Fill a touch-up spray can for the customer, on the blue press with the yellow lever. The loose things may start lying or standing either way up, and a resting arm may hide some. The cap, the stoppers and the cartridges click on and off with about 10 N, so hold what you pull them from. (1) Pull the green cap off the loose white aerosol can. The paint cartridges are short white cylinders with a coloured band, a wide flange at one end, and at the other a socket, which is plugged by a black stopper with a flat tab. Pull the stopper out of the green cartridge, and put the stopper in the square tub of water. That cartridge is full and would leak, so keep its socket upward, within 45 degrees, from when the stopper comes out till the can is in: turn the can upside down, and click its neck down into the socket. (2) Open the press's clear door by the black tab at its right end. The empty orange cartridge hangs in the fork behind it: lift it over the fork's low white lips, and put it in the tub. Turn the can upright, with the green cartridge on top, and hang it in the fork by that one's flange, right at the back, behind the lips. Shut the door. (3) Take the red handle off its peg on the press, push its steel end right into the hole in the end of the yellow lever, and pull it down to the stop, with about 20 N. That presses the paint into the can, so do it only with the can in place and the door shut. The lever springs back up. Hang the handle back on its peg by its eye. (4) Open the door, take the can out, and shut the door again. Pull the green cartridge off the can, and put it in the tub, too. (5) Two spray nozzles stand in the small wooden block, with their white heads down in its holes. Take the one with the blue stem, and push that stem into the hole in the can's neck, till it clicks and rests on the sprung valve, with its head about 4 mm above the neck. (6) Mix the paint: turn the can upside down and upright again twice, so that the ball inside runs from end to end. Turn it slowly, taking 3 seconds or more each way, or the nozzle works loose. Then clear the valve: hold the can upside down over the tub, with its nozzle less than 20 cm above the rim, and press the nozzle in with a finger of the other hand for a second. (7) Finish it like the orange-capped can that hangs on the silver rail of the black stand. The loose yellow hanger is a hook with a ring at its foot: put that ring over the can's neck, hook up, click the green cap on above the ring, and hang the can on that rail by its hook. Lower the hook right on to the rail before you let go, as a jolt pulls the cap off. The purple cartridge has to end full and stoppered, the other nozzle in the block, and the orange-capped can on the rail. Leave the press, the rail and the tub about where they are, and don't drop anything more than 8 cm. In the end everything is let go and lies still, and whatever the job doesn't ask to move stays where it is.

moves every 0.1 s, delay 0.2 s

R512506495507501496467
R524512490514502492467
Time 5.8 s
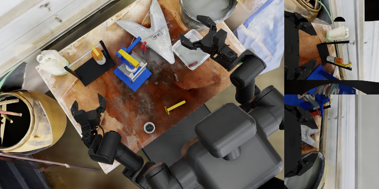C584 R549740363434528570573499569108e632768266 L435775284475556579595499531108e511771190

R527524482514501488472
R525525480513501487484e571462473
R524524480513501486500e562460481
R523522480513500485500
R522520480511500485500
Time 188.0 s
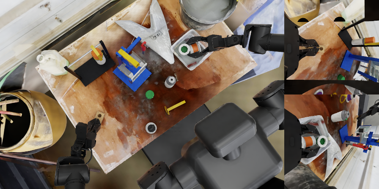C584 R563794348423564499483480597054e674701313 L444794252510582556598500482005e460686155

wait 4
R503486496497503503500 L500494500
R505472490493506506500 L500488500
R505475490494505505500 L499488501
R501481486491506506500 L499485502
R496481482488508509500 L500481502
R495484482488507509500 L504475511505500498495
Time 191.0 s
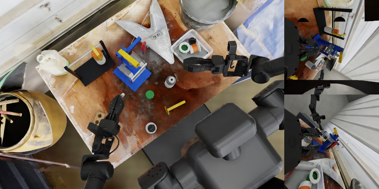C584 R552763319401511502509563577036e677699311 L476764280526528593591462486005e459697155

R492491488490500507500 L522491508506499491495
R490488485487500509500 L528486510508499488495
R492492488490500507500 L522490507506499491495
R492492488490500507500 L522490506506499491495
R490489485487499509500 L527485509509499488495
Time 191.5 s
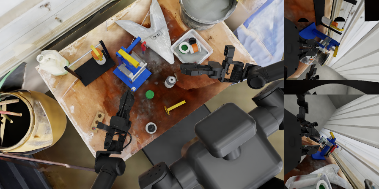C584 R547757312400496503499580561036e677706310 L490757286526508596583447482005e459709159

R491491487490499507500 L524490506506500491495
R490491488490499507500 L522490504506499491495
R488488485487498509500 L527484506508499488495
R491491488491498507500 L523490504505500490495
R489490489491498507500 L520488503506500491495
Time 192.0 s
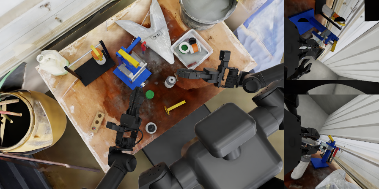C584 R543753306401484503487589543036e675714308 L501750290523491597573436476005e460721162

R486489488489498508500 L522485503507499489495
R487488490491498508500 L521489502505500491495
R486489494494498506500 L514491500504500493495
R485490496496499504500 L510491499503499494495e510514499
R487490498497499503500 L510493499502500495495
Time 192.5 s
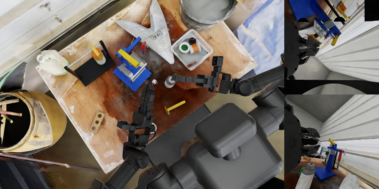C584 R537748300404473503474593526036e673723306 L512744291520478595562427470005e465734166

R489492498497499503500 L507494499502500496495
R491493499498500503500e497512494 L506495499502500497495
R492494499498500502500e498511494 L505495499502500497495
R494496499498500502500 L504496500502500497495
R494495499 L504496500
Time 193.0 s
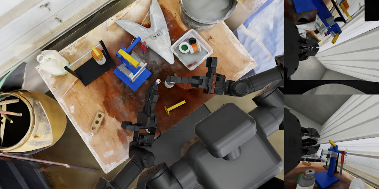C584 R532745298405469504470593520036e671729305 L516741291518473595556424467005e468739166

R494496499499499502500 L504497500501499498495
R495495499 L504497499
R497496501 L503498499
R498498501
R498498501
